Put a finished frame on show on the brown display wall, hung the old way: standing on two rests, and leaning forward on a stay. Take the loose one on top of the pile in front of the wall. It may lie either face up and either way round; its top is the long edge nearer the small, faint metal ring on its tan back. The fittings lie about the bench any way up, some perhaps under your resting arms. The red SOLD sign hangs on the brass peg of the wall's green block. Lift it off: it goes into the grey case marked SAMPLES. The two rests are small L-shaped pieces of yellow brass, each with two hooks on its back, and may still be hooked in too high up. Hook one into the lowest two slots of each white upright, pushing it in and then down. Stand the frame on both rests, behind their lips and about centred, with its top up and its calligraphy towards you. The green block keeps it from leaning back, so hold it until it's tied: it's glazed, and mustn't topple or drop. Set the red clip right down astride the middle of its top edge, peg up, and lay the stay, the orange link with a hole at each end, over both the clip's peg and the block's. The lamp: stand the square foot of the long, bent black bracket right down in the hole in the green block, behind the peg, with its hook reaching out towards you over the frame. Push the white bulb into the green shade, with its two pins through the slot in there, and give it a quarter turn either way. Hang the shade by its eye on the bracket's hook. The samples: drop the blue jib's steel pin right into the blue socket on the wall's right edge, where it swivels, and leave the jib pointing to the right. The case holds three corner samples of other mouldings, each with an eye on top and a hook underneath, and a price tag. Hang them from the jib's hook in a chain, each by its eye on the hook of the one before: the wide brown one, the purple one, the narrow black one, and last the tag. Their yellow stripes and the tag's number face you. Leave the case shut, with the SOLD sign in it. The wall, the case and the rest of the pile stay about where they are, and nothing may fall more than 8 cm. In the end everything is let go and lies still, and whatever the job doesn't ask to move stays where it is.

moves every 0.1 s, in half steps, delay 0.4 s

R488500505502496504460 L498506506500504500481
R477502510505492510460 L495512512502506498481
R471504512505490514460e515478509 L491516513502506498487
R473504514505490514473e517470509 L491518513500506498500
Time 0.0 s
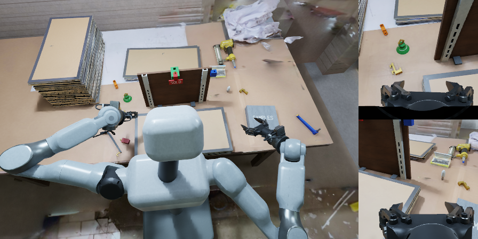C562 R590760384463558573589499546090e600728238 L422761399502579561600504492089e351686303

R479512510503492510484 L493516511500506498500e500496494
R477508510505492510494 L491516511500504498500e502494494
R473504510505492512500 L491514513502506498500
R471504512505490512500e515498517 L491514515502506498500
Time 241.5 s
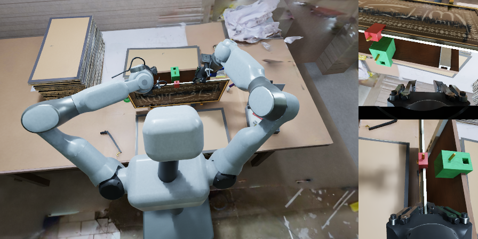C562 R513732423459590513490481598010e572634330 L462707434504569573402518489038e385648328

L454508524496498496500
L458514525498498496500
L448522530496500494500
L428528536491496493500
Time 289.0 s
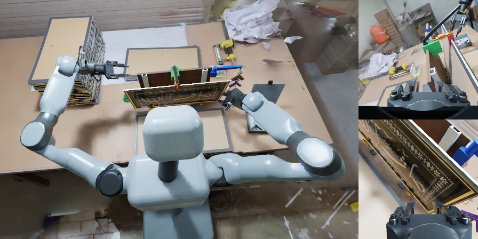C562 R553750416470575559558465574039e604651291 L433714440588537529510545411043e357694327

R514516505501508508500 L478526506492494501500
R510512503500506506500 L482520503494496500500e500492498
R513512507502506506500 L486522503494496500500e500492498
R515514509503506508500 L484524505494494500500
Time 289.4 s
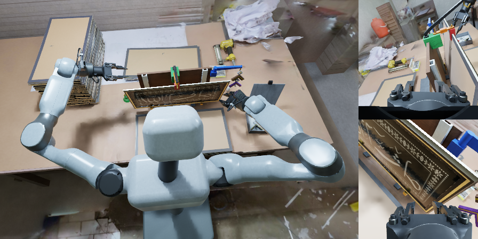C562 R556753418469572562563467570039e607654291 L429719440587539530514540410043e356694327

R517516509503508508500 L484526505494494498500
R519516511502508506500 L482530503494494498500
R515516507503508508500 L480532506492494501500
R517516509503508508500 L480530506492494501500
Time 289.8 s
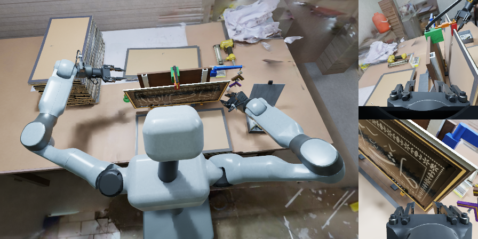C562 R558755419469570565568469567039e609656292 L425723441586540531516537408043e356694327

R517518509501508508500 L482528505494494500500
R513512507500506506500 L488522503
R513514507502506506500 L486522503496496500500
R515516509502508506500 L486528505494494500500
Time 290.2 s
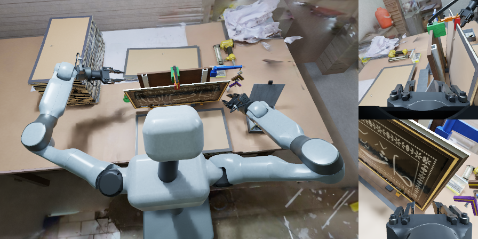C562 R562758421469567568573470562039e611659292 L422728442585541533520533408043e356695327

R517518509501508508500 L484532505494494498500
R515516509503508508500 L484532503496494498500
R519518511502508506500 L482532505496494500500
R515518509503506508500 L486532503494494500500e500496500
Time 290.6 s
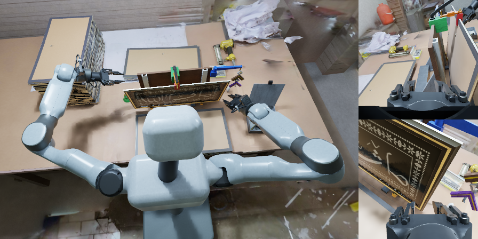C562 R564760423470564570577473558039e613661293 L420732443584542533522530407043e356696327

R517518511503508508500 L486532505494494500500
R514516505500506506500 L490522503
R513514507500506506500 L492520505498496500500
R515516509500508506500 L490528505496496498500
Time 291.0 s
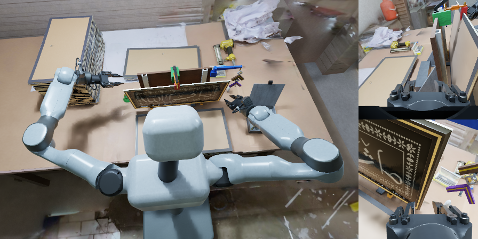C562 R567763425470561573581475553039e615664294 L417738443583543535526527407043e356697326

R515518511503508508500 L488534503496494498500
R517518511503508508500 L488534505496494500500
R519520509501508508500 L488532503496496500500
R517518511503508508500 L488532503494494500500
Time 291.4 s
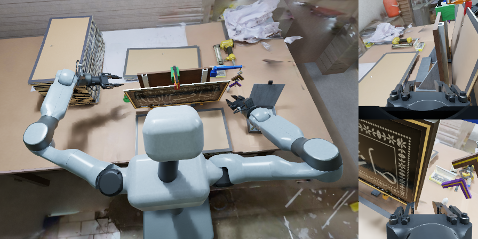C562 R570765427471559576584478549039e616667295 L415742444582543537528524407043e356697327

R517520511502508506500e514528505 L488532505494494498500
R510518505500504504500 L492524503
R511512509500504506500 L490526503498496500500
R515512513503508508500 L492528505498494500500
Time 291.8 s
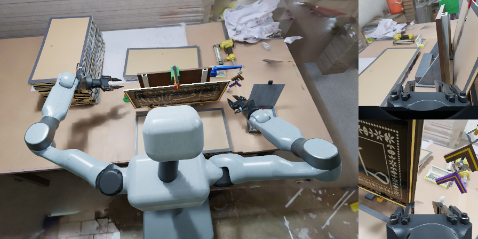C562 R573767430472556578588482544039e618670297 L413748445581544538531522408043e356699327

R517518513503508508500 L490534503496494500500
R515520511503508508500 L490534501494496498500
R517518511502508506500 L488532503496494498500
R515520511500508506500 L490534505496494500500
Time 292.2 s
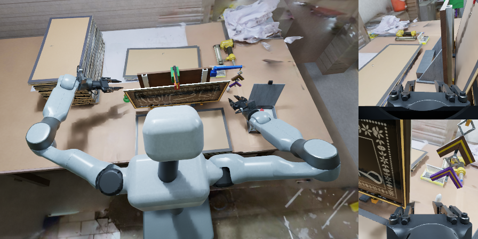C562 R576770432474553580591485540039e620674298 L411752446580544540534520408043e356700328

R517520513501508508500 L490532503496496500500
R513516507500506506500 L492524503
R513518509500506506500 L492524503498496500500
R513518515502506506500 L492528505496494498500
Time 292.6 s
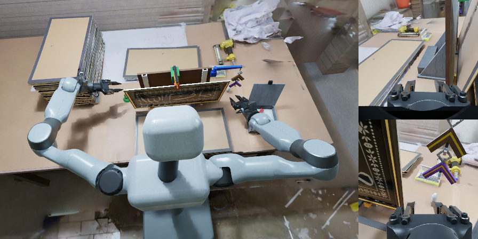C562 R579772435476550583593488534039e622678299 L409758447579545541538517409043e356702328

R515522517502506506500 L492534503496494498500
R513522517502506506500 L488534505496494500500
R513522517501508508500 L490532505496494500500
R513522517501508508500 L490532505496494500500
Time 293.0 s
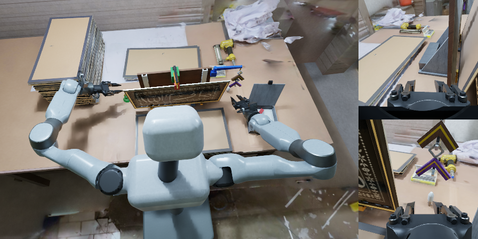C562 R581774437478548585595492530039e623682301 L408763448578545543540516410043e356703329

R513522517502508506500 L492534503496496498500
R511518511502506504500 L492524503
R501518512 L492524503498496500500
R500518520 L492526505498494500500
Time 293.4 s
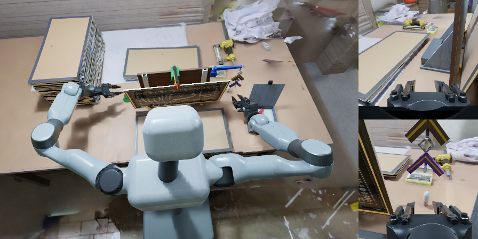C562 R584778441480546587597496525039e625687303 L406769449577546544544513411043e356705329

R496518526500500502500 L494532502496494500500
R498516526 L494532502496496500500
R496516526 L492532505496496498500
R496516526500502502500 L490532505496494498500
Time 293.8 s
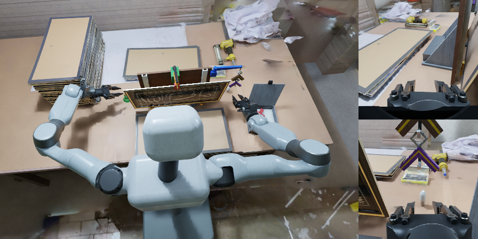C562 R586781444481544588598498522039e626693305 L405773450576546546546512412043e357706331

R496514528 L490532503496494500500e504500506
R496512526 L492528503
R496510524 L492526503498496500500
R496510522 L492524505498494500500
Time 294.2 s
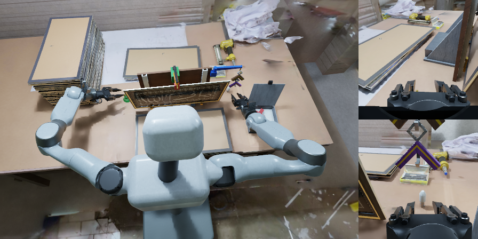C562 R586784449482545588598498521039e627700307 L404779450575546547549509413043e357708332

R496508520 L494524502
R495508518 L496520502498496500500
R497508516 L494520502
R497506514 L494520500
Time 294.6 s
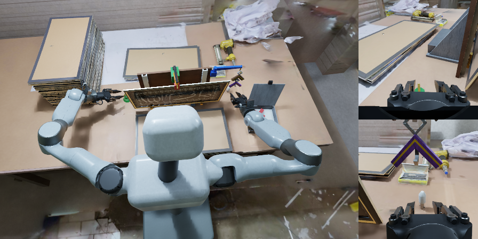C562 R585787454482545588598499521039e627707310 L402784451574547549551508415043e358709333

R497504514 L496518500498498500500
R497504512 L496516500
R499504512 L496514500498496500500
R499504510 L496514500
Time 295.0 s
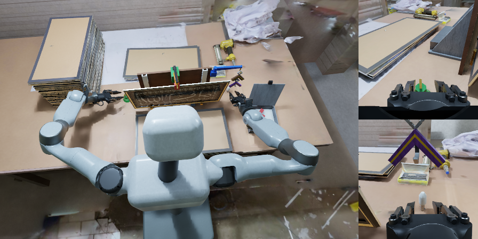C562 R584789457482545588598499521039e627711311 L401787452573547550553507416043e359710334

R499504510 L498512498
R499504510 L496514500
R499504510 L496512500498498500500
R497504510 L498514500
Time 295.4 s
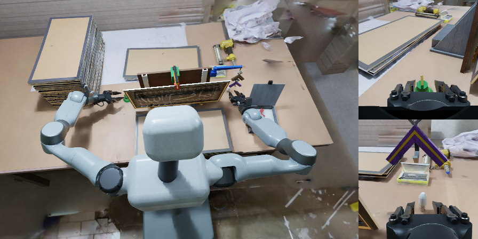C562 R584790459482545588598499521039e627714312 L401789453572547551555507416043e359711334

R497504510 L496514500
R497504510 L496514500498498500500
R497502510 L496512500
R497502510 L498512500498496500500
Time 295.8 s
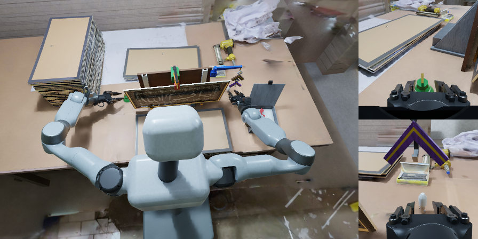C562 R584791461482544588598499521039e626717313 L401791453572547551555506417043e359712335

R499502508 L498512500
R498502504 L500508496e502494506
L498506498e502494506
hold
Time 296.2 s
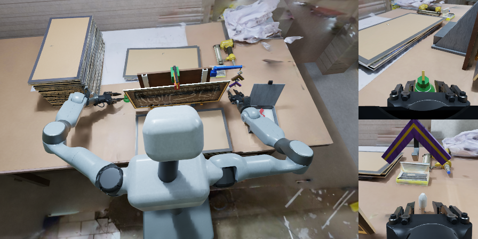C562 R583792462482545588598499521039e626719314 L400793453571548552556506417043e360712335

hold
hold
hold
R498504506502504502500 L502508504
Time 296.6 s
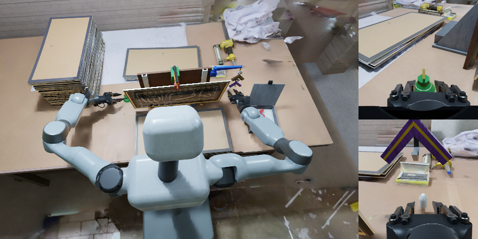C562 R583792463482544588598499521039e626720314 L400794453571548552557505418043e360712336

R497510512502508502500 L507512508
R495514510500508502500 L511512509
R493512511500506502500 L509510509
R495510510500506500500 L509508509
R497508508500506500500 L509508509500498498500
R496504506502506502500 L507504508
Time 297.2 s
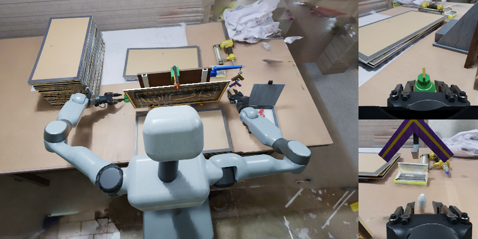C562 R583793465485543589599500517039e625723315 L401795454571548552557505418043e361712337

R497504508 L504504506
R495506508 L507502508e507492512
R499506508 L509502507e509490513
R501504508 L506506504
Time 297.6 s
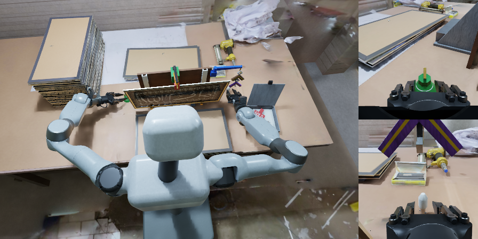C562 R583795466489543590599500513039e624727317 L402797455570548552557505418043e362714339

R499504508 L504506504
R499504508 L506504506
R497504508 L506506506
R499504508 L506506506
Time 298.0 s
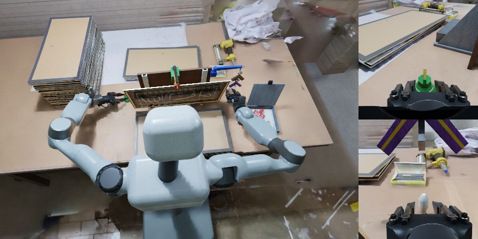C562 R582796468489543590599500512039e623729318 L404798456571548552557504418043e363713341

R499504508 L506504506
R499504508 L508504505
R498504506 L506504506
R498504504 L504502504
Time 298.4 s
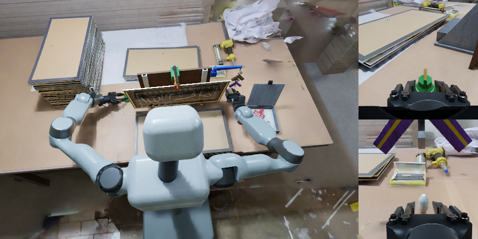C562 R582797470489543590599500512039e623731319 L405799457570548552557505418043e364714342

L502498504e504492506
L502496502e502492506
hold
R500502498500500500460 L500500500500500500460
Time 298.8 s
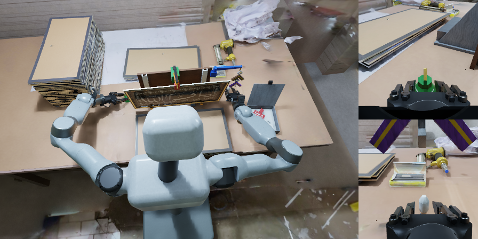C562 R582797471489542590599500512039e622732320 L406801458570548552557504418043e365714343

R500502498500500500460 L500500500500500500460
R500502498500500500473 L500500500500500500470
R500502498498500500480 L500500500500500500472
R500502498498500500480 L500500500500500500473
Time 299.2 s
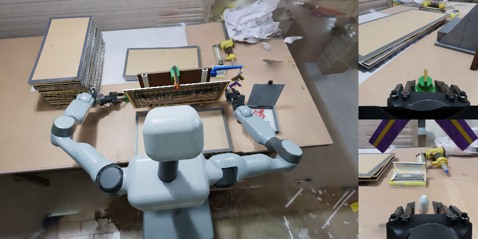C562 R582797471489542590599500512033e622733320 L406800458571548552558504418037e365713344

R500502498500500500480 L500500500500500500473
hold
hold
hold
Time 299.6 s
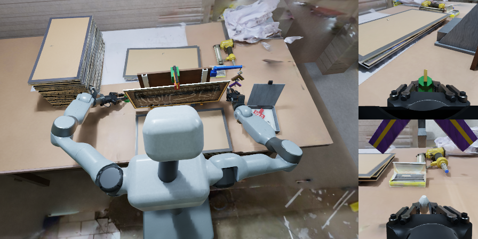C562 R582797471489543590599500512020e622732320 L406800458571548552558505418029e365713344

hold
R502478474 L497478490
R504456448 L494456480
R508458453 L495460482
R512472469 L503480486
R508482475 L503492486
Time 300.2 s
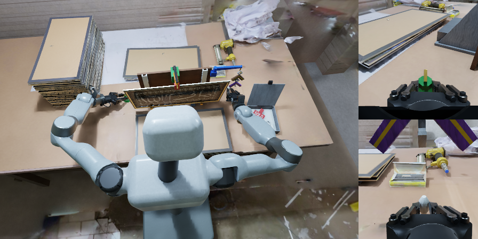C562 R581797470489543590599501512020e623731319 L406800458571548552558504418028e365713343

R506486473 L499490488
R506488473 L499490488
R506488473 L501490488
R506486473 L499490488
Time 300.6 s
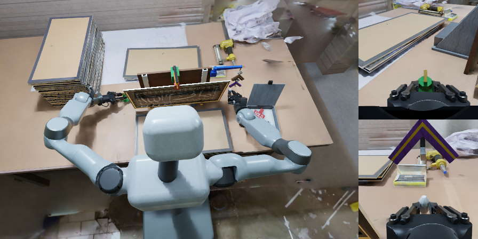C562 R582791462489543590599501512020e626721314 L405794455571548552558504418028e362709339

R504486476 L499490490
R506486475 L499490488
R506486475 L499492486
R506486473502500496490 L499492486
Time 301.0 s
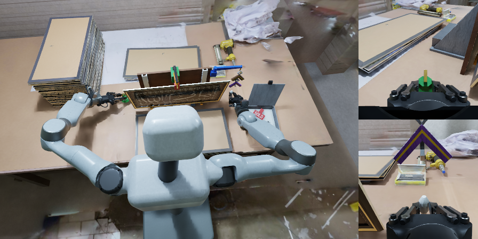C562 R583789456489543590599501512020e627714312 L405792452571548552558504418028e360707336

R504486474 L501492486
R504486474 L501492486
R506486473 L499492486
R506486473 L499492486
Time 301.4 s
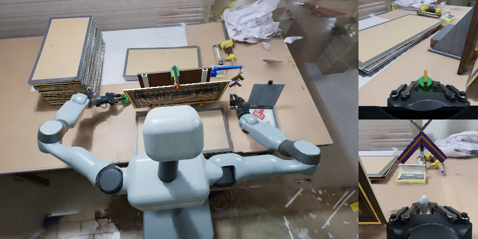C562 R583787451489543590599500512020e627707310 L405790450570548552558504418028e358706333

R504488476502500498490 L499494488
R504486480503498490490 L501492482
R507484483507496483490 L500488476
R505482486509494483490 L500484474
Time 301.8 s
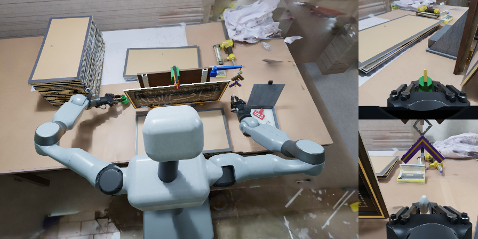C562 R584785445490542590599499512020e627699308 L405789447571548552558504418028e357705330

R507486481507496483490 L502484474
R505490490503498492490 L503490484
R502490494505496492490 L501492484
R504486496509496485490 L500488478
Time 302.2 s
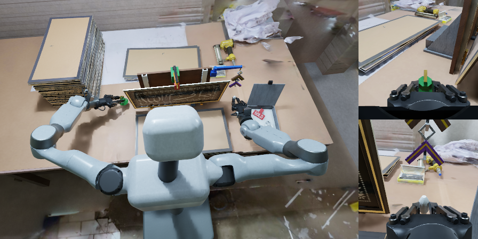C562 R585783441491540591599491514020e626694307 L404787443570548552558504418028e355704326

R505490492507496483490 L498486472
R503488492507496485490 L502484472
R504490496505498492490e501500492 L503490484
R502490496505496490490e501502492 L501490486
